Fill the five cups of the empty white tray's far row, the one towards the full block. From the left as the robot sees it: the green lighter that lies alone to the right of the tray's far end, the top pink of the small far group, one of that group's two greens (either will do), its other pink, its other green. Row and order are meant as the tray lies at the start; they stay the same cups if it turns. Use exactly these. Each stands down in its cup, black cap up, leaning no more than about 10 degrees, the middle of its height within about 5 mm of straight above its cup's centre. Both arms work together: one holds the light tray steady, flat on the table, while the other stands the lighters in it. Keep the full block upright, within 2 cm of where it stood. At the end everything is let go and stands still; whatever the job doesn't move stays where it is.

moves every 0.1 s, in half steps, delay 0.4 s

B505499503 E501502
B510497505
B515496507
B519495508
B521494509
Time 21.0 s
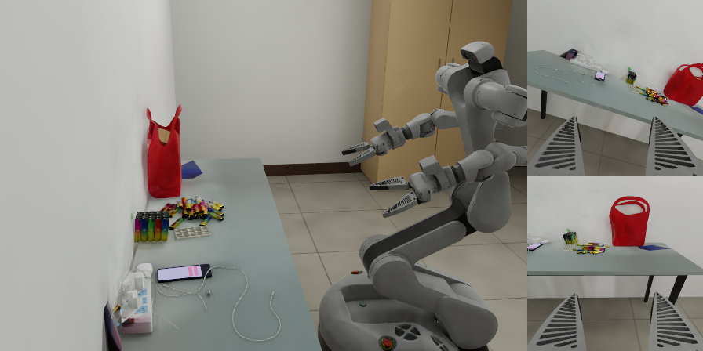C520 R585671766409541496494497600119e746624752 L588664639406535497485468593119e752625657 E500530

B521493509
B521493509
B521493509
B522493509
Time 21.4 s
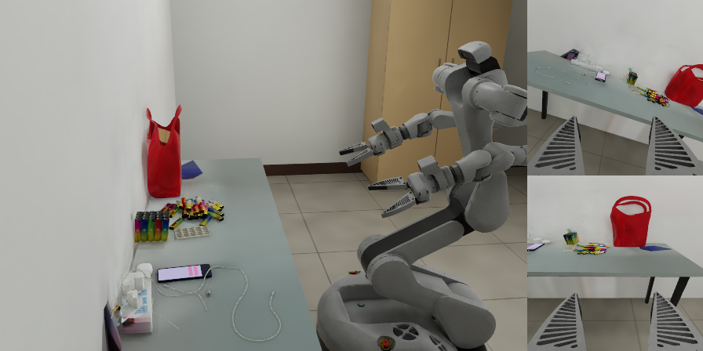C520 R582671765409541495493497600119e744624753 L586664638406535496484468593119e750625659 E500530

B522493508
B522492508
B522492508
B522492509
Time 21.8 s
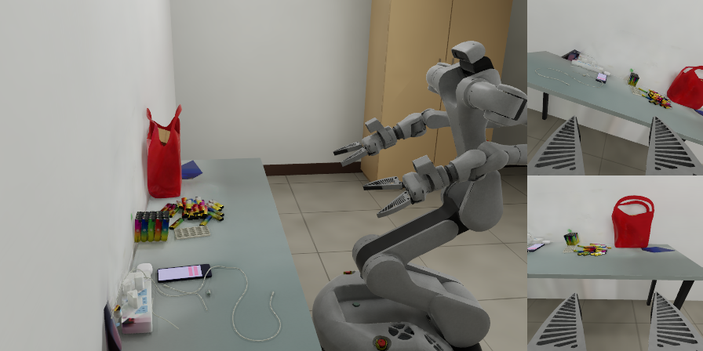C520 R576671765409541493491497600119e738624756 L583664638406535494482468593119e746625662 E500530

B522492509
B522493509
B522493509
B522493509
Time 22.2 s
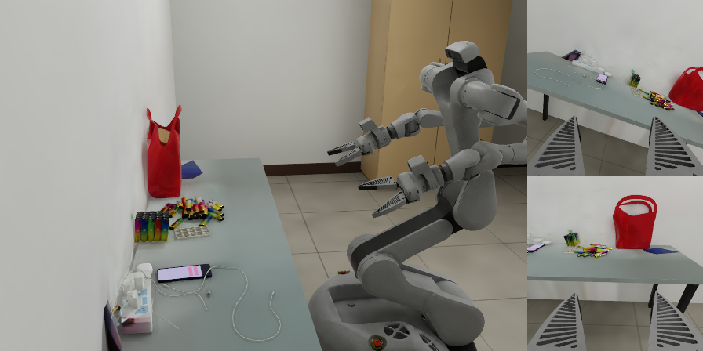C520 R570671765409542492490497599119e732624759 L579664638407535492480468593119e742625664 E500530

B521493508
B521492508
B521492508
B521492509
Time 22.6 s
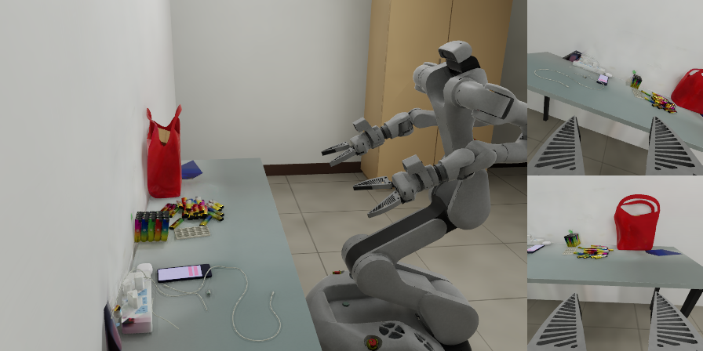C520 R564671765410542490488497599119e726624761 L575664638407535491479468592119e737625667 E500530

B522492509
B522493509
B522493509
B522493509
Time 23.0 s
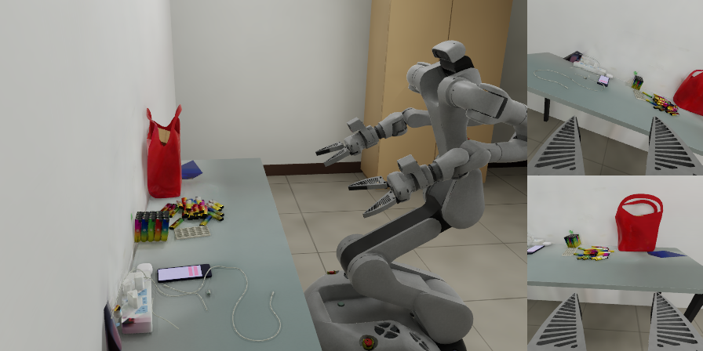C520 R558671765410542489486497599119e720624764 L571664638407535489477468592119e733625670 E500530

B522492508
B522492508
B522492508
B522492509
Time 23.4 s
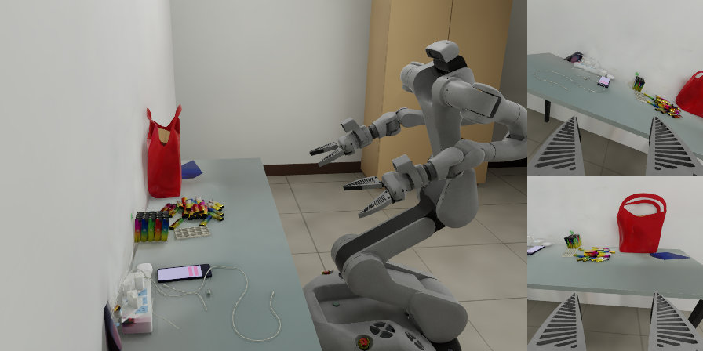C520 R552671764410542487485497599119e714624766 L567664638407535488476468591119e729625673 E500530

B521493509
B521493509
B521493509
B521492509
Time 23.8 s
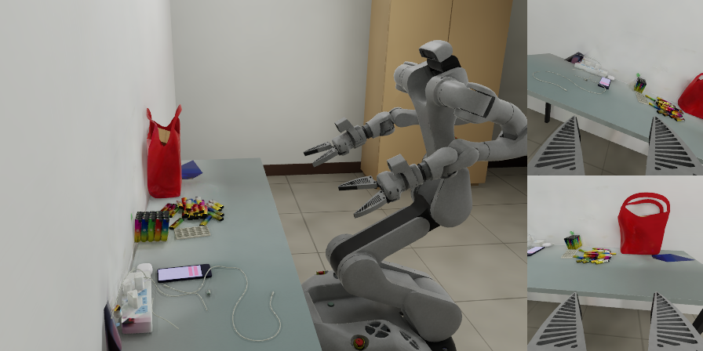C520 R546671764410542486483497599119e708624768 L563664638407535486474468591119e724625675 E500530

B522492508
B522492508
B522492509
B522492508
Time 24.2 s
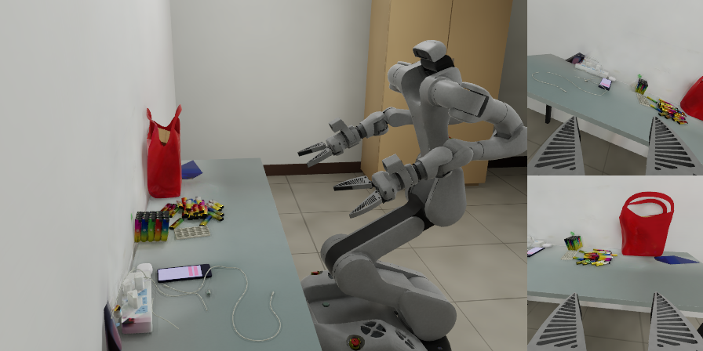C520 R540671763410542484481497598119e702624771 L560664637408535484473468591119e720625678 E500530

B522493509
B521493509
B521493509
B521492508
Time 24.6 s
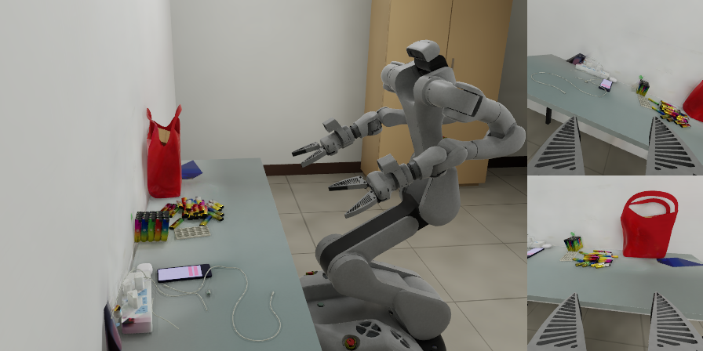C520 R534671763411542483480497598119e696624773 L556664637408535483471468590119e715625680 E500530

B521492508
B522492508
B522492509
B522492509
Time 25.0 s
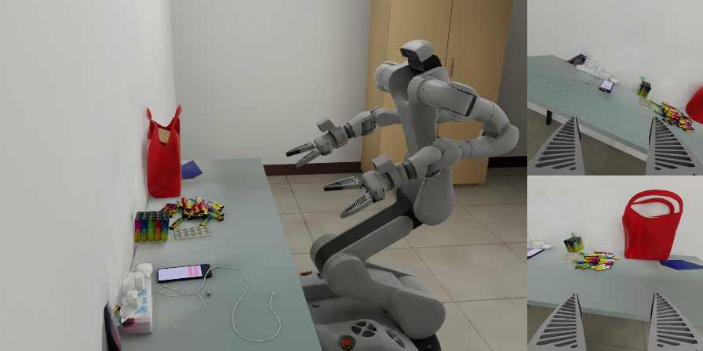C520 R528671762411542481478497597119e690624775 L552664637408535481469468590119e710625682 E500530

B522492509
B521492509
B521492509
B521493508
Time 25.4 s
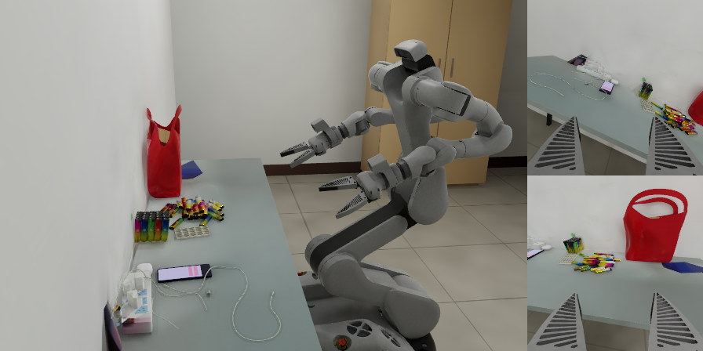C520 R522671761411542480476497597119e683624776 L548664636409535480468468589119e706625684 E500530

B521493508
B522493509
B522492509
B522492509
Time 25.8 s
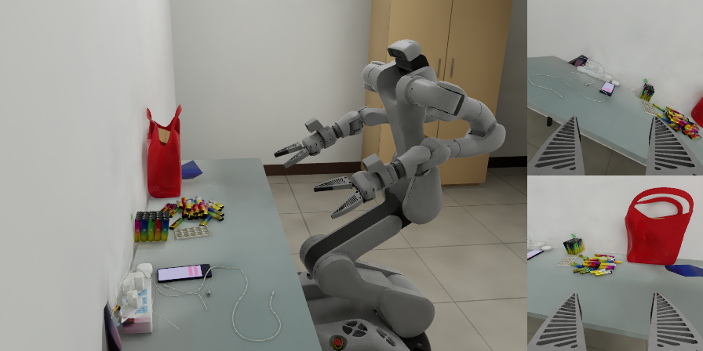C520 R516671760412542478475497597119e677624778 L544664636409535478466468588119e701625687 E500530

B522492508
B521492508
B521492508
B521492509
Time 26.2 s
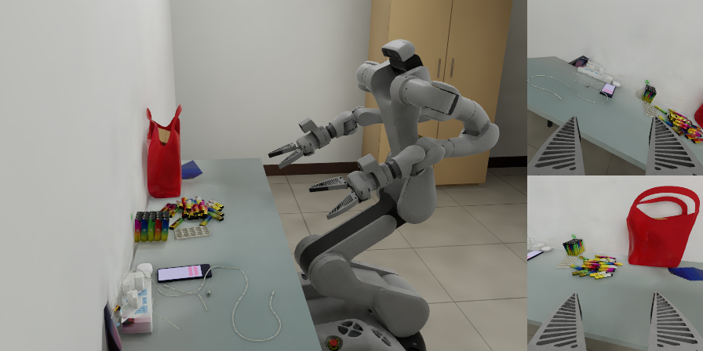C520 R510671759412542477473497596119e671624780 L541664635409535477465468588119e697625689 E500530

B521492509
B521492509
B521492509
B521492508
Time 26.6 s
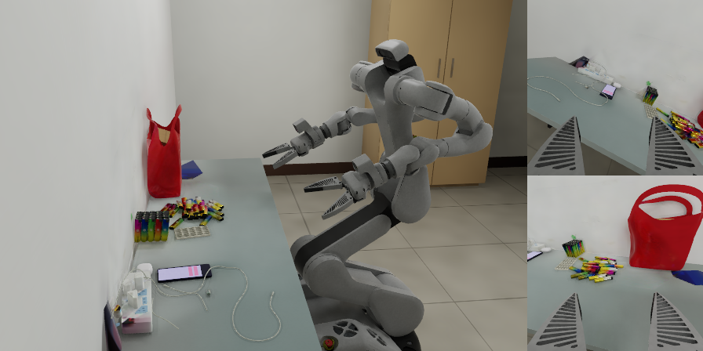C520 R504671757412542475471497596119e665624781 L537664634410535475463468587119e692625690 E500530

B521492508
B522493509
B522493509
B522493509
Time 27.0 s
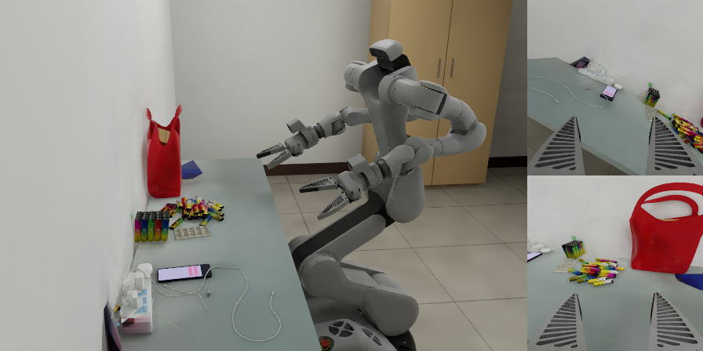C520 R498671756413542474470497595119e658624783 L533664634410535473462468587119e687625692 E500530

B522493509
B521493508
B521493508
B521493509
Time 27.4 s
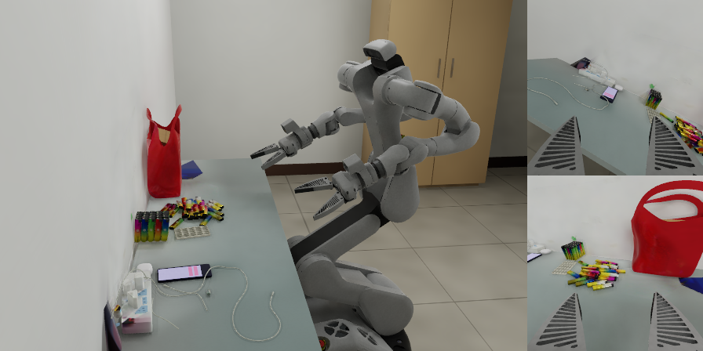C520 R492671755413542472468497595119e652624784 L529664633411535472460468586119e682625694 E500530

B521493509
B521493509
B522493509
B522493508
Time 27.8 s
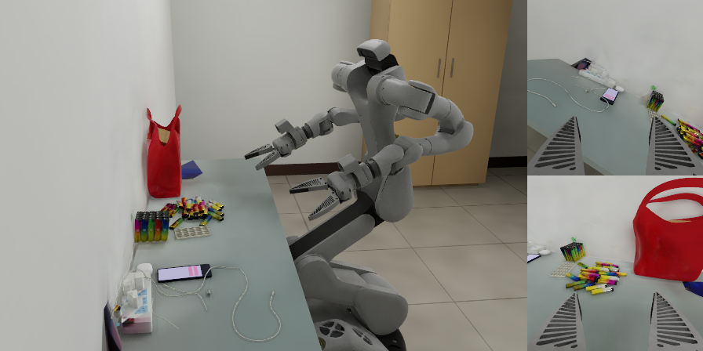C520 R487671753414542471467497594119e646624785 L525664632411535470459468585119e677625696 E500530

B522493508
B522493508
B522493509
B521493509
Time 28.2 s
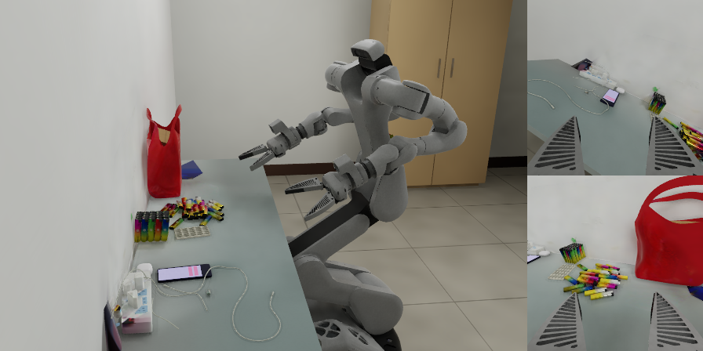C520 R481671752414542469465497594119e639624787 L522664631412535469457468585119e673625698 E500530

B521494509
B521494508
B522494508
B522494509
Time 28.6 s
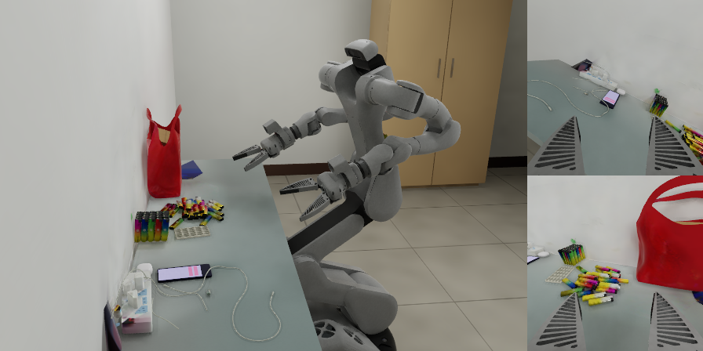C520 R475671750415542468463497593119e633624788 L518664630412535467456468584119e668625699 E500530

B522494509
B522495509
B522495509
B522495508
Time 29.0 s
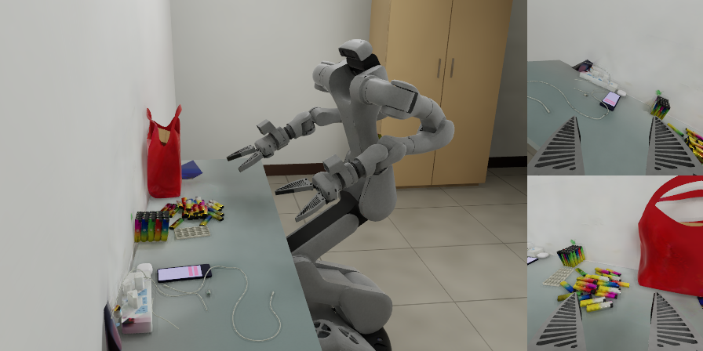C520 R469671749415542466462497592119e627624789 L514664629413535466455468583119e663625701 E500530

B522495508
B523495508
B523496509
B523496509
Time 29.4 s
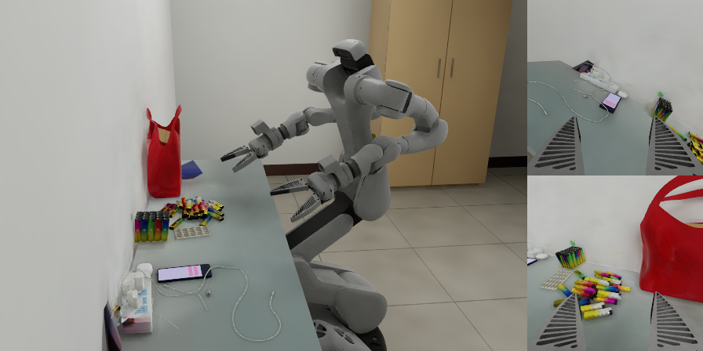C520 R464671747416542465460497592119e620624790 L511664628413535464453468582119e658625703 E500530

B518497506
B513498504
B508499502
hold
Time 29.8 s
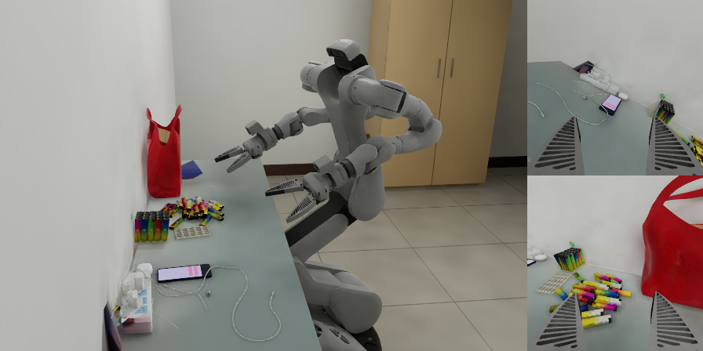C520 R458671745417542463459497591119e614624790 L507664627414535463452468582119e653625704 E500530

hold
hold
hold
R485508471496490494500 L489504506501504498500
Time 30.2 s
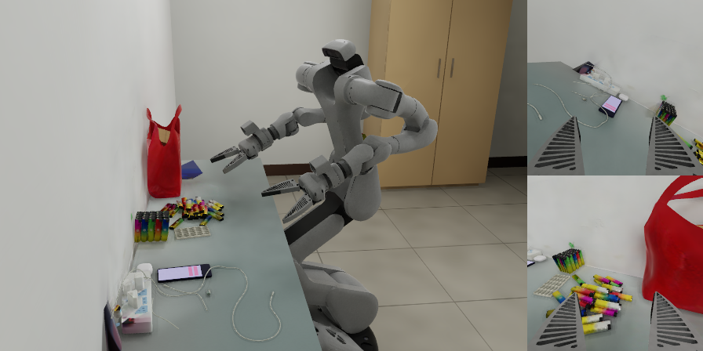C520 R454671744417542463458497591119e609625791 L504664627414535462451468581119e650626704 E500530

R470516442492480488500 L479510512501508494500
R442518396490464480488 L462514520502512490494e497556430
R425520366487454476488 L453516525503516488494e486572412
R413520356489452475487e213662491 L446516530501520489493
R407516358490454478494e211604485 L447514528502520490500
R410510375496462480489e242550475 L448516527502518490495
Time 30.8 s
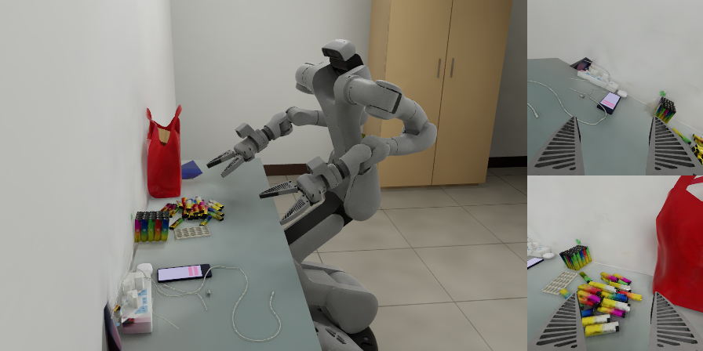C520 R451675736424546454449503586116e597637791 L502667628415539465452468582118e648630701 E500530

R422510389500470480493 L446514526502516492500e434568428
R433508407508478484489 L446516526502516492495e437558427
R437506418512484484493 L450518523500516491500
R442506435520494485488 L448516522499514493494
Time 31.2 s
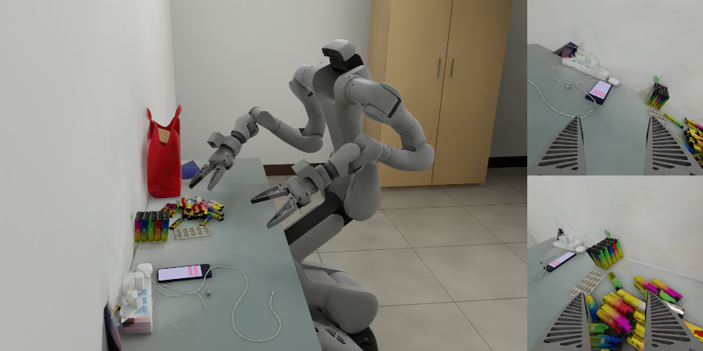C520 R438682709452554431428521566098e551663790 L494673633415547477460471587109e641645686 E500530

R440508452526500486492e332418510 L448516527499514493500
R444506465535508486489e340414479 L448518527498514495494
R438500476540514485493e349406454 L448516527498512495500e448518441
R447492486547520484489e363406434 L451518526496510494495
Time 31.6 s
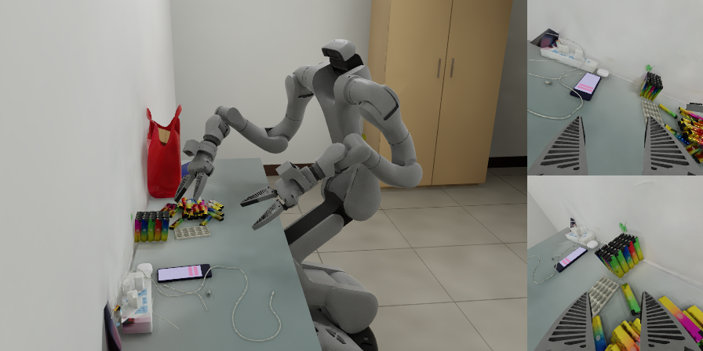C520 R428686689471562427422529556082e515661785 L484677639417553486467472590103e628656673 E500530

R449486496551524486493e357372462 L450518523495510496500
R456484508553528485489e344320498 L449518525495508497495
R445478532557534487492e345274507 L450516523495506497500
R434476556555540490488e362252498 L449512520494502499494
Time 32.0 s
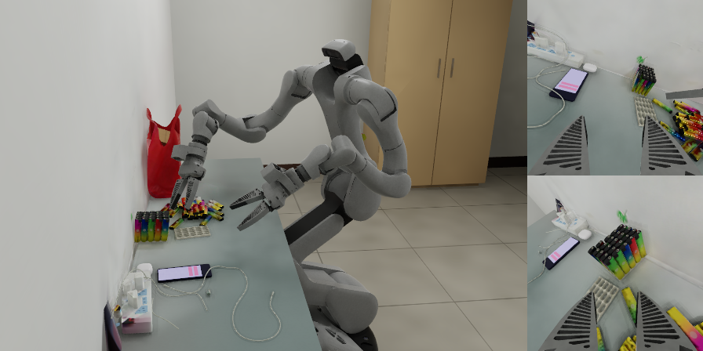C520 R424689681477576439426527561067e493650783 L475681644418557493474474593096e616662664 E500530

R430474569554542492493e388254475 L449512520492502498500e460502462
R427472576551538495489e417282461 L448512522491502500494e463498456
R423466575544534501493e441312451 L447512519491500500500
R428460555531518505489e464360459 L449512520490498502495
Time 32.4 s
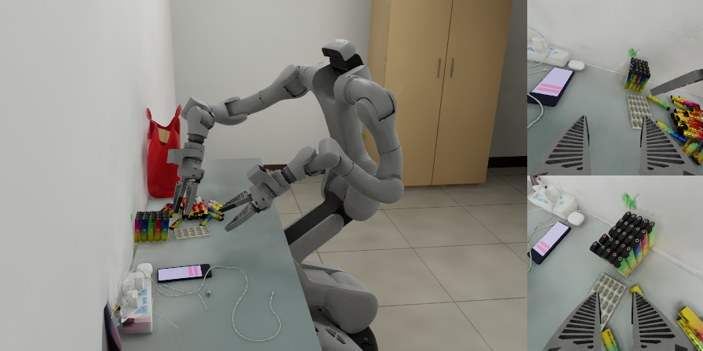C520 R428691675483589458430518569051e474630779 L465686651420559496478478595089e607664657 E500530

R445458523515502509493e481412469 L448510522490498502500e461500480
R482480496502482505500 L450512523489498504500e461498480
R506506496497472503500 L450512523489496504500
R507520503493464506500 L454514523488494503500
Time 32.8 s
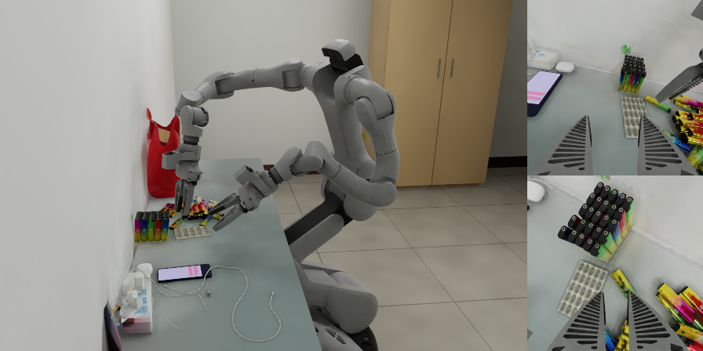C520 R425693685485598486440503580036e462605774 L456689656420560493479484596082e599664652 E500530

R511526501489458506500e505508542 L452514526489494504500
R516536503487450505500e510518553 L458518529489494504500
R516540508484446506500 L462520529489494506500
R521536512487456505500 L474516523491496505500
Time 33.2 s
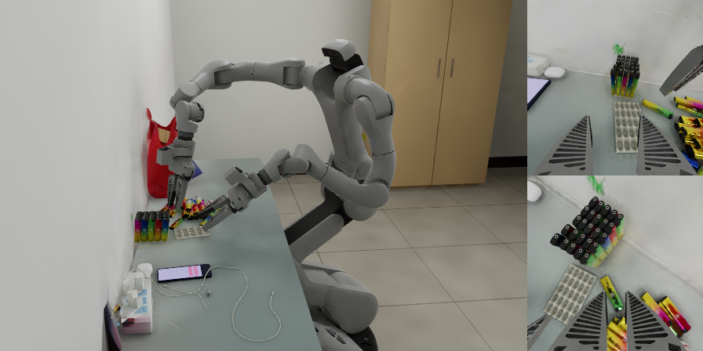C520 R420690686482597485431498572031e460596773 L446693662420558487478491597080e592665651 E500530

R523530517489466504500 L484514515494496504500
R514514504493484501500 L492504507
R509510504 L497500503
R505504498 L498496499
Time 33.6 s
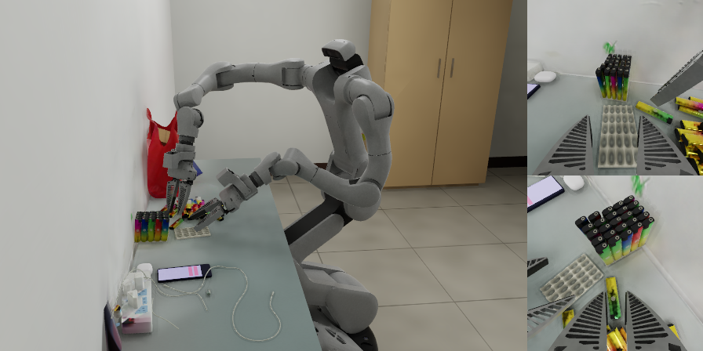C520 R420696686484594470410499544031e462599783 L439697668419555480475499597080e585665653 E500530

R503504497 L497496501
R503504497
R503504497
R503502497
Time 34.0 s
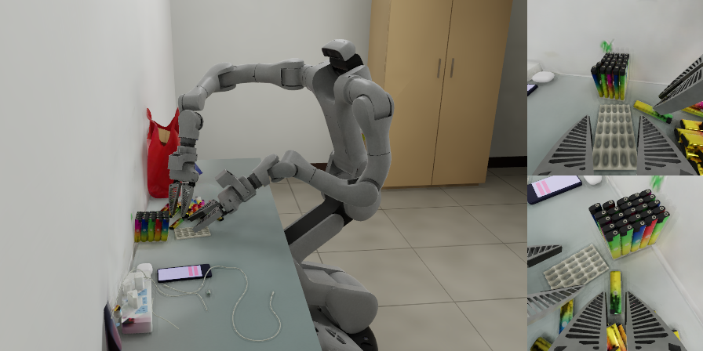C520 R422698687486593465406499534031e464601789 L438699669419554478474500596080e584666654 E500530

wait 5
R500512500500498500500 L496510498
R496524500500496500500 L495520497
R493528501 L496526498
R496524500 L501524498
R497516501 L503518499
R497510501 L502516501
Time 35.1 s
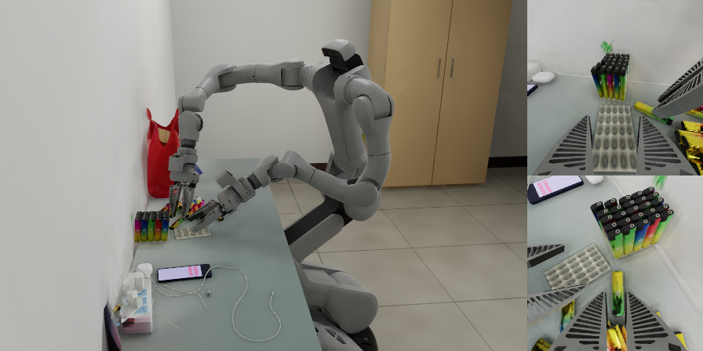C520 R423700687487593464406500533031e464602789 L437700669419553477473500596080e584666654 E500530

R496506500 L503512503
R496506500 L504510502
R497502501501498503482 L504506502499502497481
R497500501501498503482 L504506502499502497481
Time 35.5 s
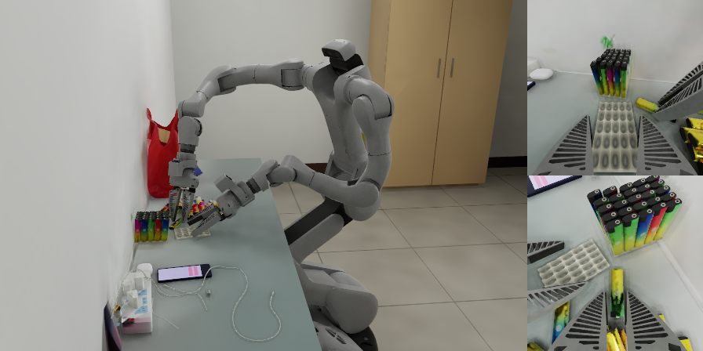C520 R423704687487593464405500533031e464603788 L436703669418553477473500596080e584665654 E500530

R497498501502500501492 L504504502501500498492
R496498500500500500494 L502502501500500500495
R497494503500500500494 L502502501500500500495
R497490503502500501494 L502502501500500500495
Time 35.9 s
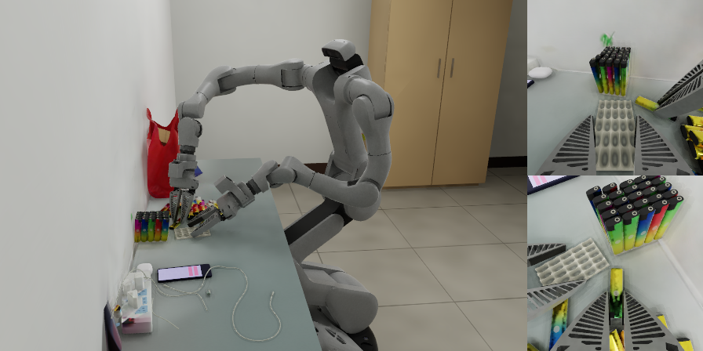C520 R422705687487593464405499532020e464604788 L437704669419553477473500596068e584665654 E500530

R490490498502512501504 L502502501500500500505
R486492491500524500500
R481496489499528502500
R483500490500530500500
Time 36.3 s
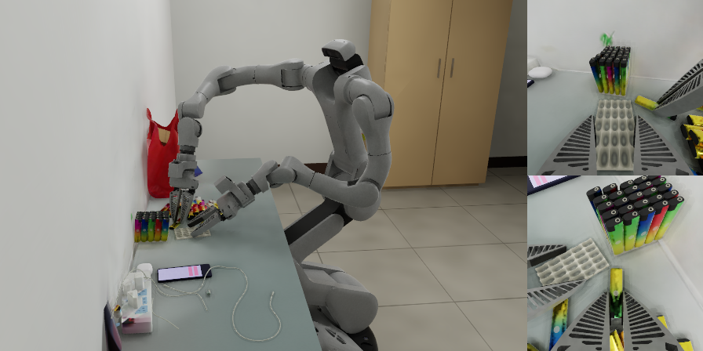C520 R422705687487593465405499532019e464604788 L437704669419553477473500596066e584665654 E500530

R488502488498518499500e503522488
R495504491e503518495 L500500500
R503508503500500500515 L502500501500504500500
R499500502502500501515 L502500501500506500500
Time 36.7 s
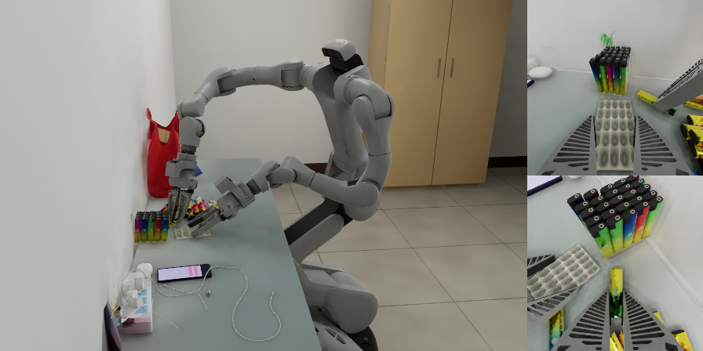C520 R419704687481593468412498547019e464605786 L437704669419553477473500596066e584665654 E500530

R497490501493500506510 L504500500501512498500
R501484503485500508500 L508500502501518498500
R501484507467502518500 L509500500498520499500
R504486511456502524500 L507500499498520499500
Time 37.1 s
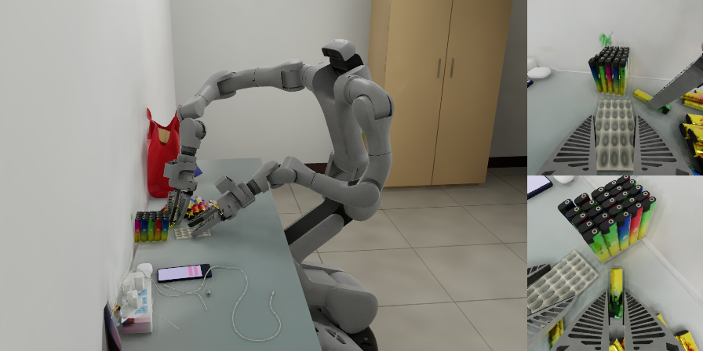C520 R419705685480593468414499551027e465608786 L437704669418553478475501597066e585665652 E500530

R509500518460502519500 L507500499500520500500
R510512520471502515500 L507500499500518500500
R509518513485502508500 L507500499500518500500
R508520506 L507500499500520500500
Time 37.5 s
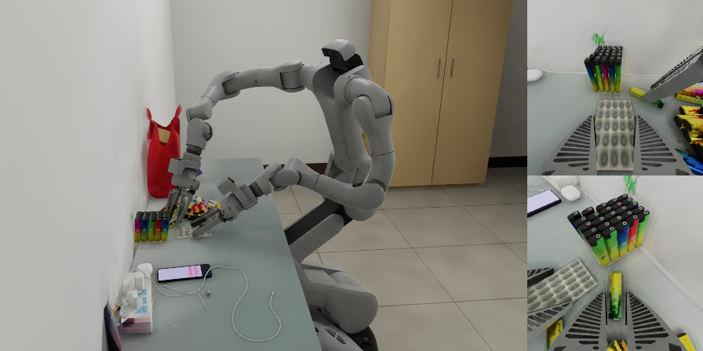C520 R418702685471584454414498551032e470610798 L439704669416553488486500599066e588663645 E500530

R502512501 L507500499498520499500
R499510502 L507500499498518499500
R500506500 L505500498500514500500
L504500497500510500500
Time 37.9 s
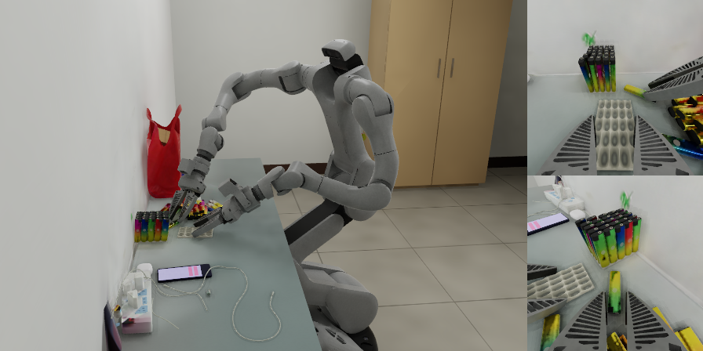C520 R420703687463572441414499552032e481614813 L440704670415553499499500600066e590660637 E500530

R501502498498500499493
R500502500500500500493 L499502497
R499502502500500500483
R497502501500500500488 L499504497
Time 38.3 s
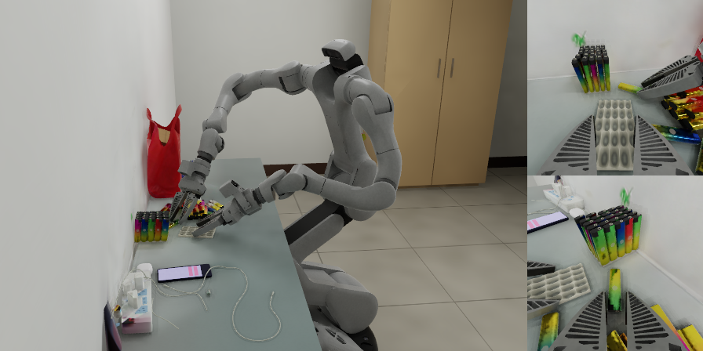C520 R420704687463572441415499552032e481614813 L442704670416553508510501599066e592656629 E500530

R499502502500500500494
R499500502500500500494
R500500500500500500494
R500500500500500500504
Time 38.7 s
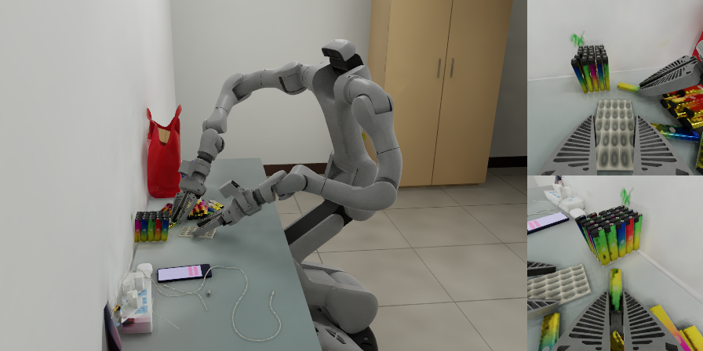C520 R420704687463572441415499552019e481614813 L442704670416553509511501599066e592655628 E500530

R500488500
R500476500
R501464503506498505500
R497458505511496510500
R499448506527470528500
R500442509542446546500
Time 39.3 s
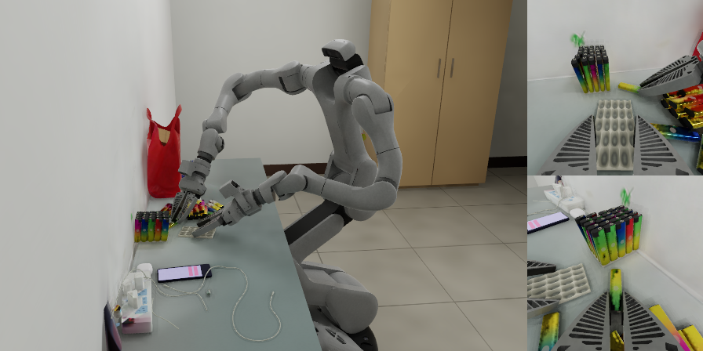C520 R420704687463572441414499552019e481614813 L442704670416553509511501599066e592655628 E500530

R505440504547436551500
R511446501549434547500
R511448494547430546500
R511448490543426544500e484468488
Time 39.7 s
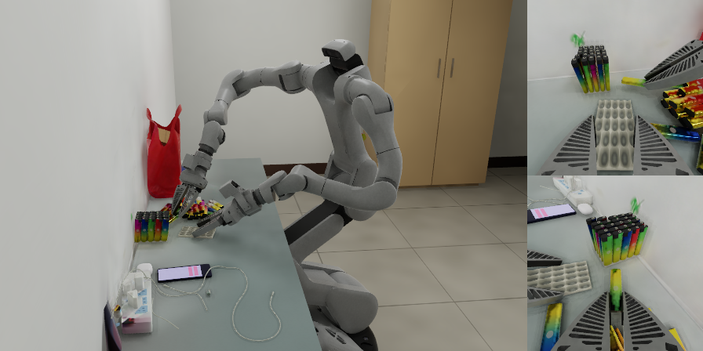C520 R420697689461575446410480538019e479610812 L442704670416553509511501599066e592655628 E500530

R513450482540422543500e492466498
R519458482541418544500
R522460471541408545500
R517458464536404546500
